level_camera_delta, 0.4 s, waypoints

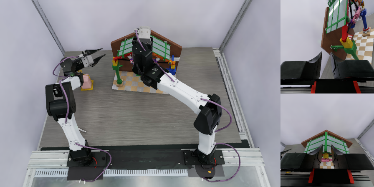R 7 583 612, 12 0 99, 99 1 -12, 29. L -221 708 670, 88 -16 44, 43 63 -65, 29. Camera 966, -2 87 50, 100 2 0

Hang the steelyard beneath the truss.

R496491472498499499499 L500500500500500501501
